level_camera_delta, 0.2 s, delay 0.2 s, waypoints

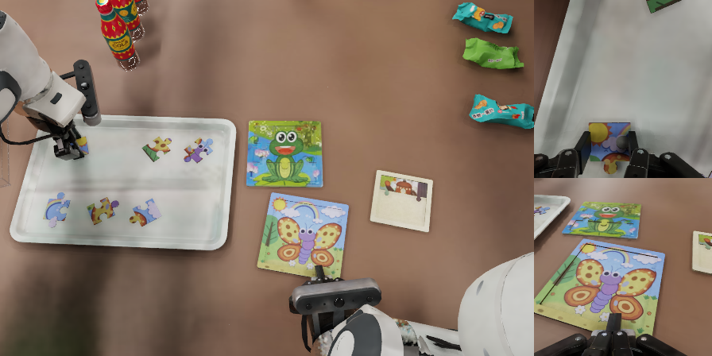R 81 841 205, -8 64 76, 100 1 10, 0. L -397 845 470, 0 100 0, 30 0 -95, 41. Camera 861, -1 91 42, 100 1 0

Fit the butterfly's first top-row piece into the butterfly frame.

R505518496499501499500 L601461465499474500460
